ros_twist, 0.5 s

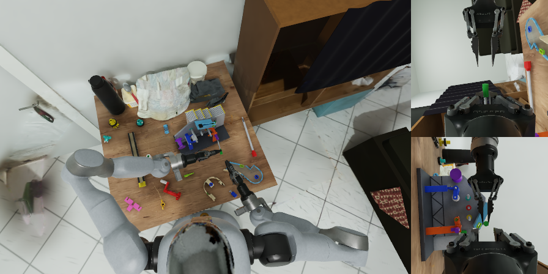R 344 -134 194, 89 44 13, -10 -9 99, 28. L 401 -104 204, 20 -98 -7, 11 10 -99, 11. Camera 78 -21 1264, 36 -2 -93, -8 -100 -1

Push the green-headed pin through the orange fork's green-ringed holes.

right_twist: {linear: {x: 0.051, y: 0.021, z: 0.010}, angular: {x: -0.02, y: -0.03, z: -0.01}}
right_gripper: {position: 0.029}
left_twist: {linear: {x: 0.000, y: 0.000, z: 0.000}, angular: {x: 0.00, y: 0.00, z: 0.00}}
left_gripper: {position: 0.000}
